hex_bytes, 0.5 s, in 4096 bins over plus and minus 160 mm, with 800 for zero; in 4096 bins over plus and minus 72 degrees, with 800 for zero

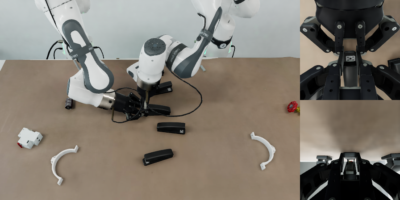R -6 876 560, 85 53 1, -1 -1 100, 29. L -17 835 560, -12 99 1, 0 -1 100, 25. Camera 891, 1 81 58, 100 -2 0

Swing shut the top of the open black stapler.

8027FD7F58088097FB55A82E7F37AA802804800576
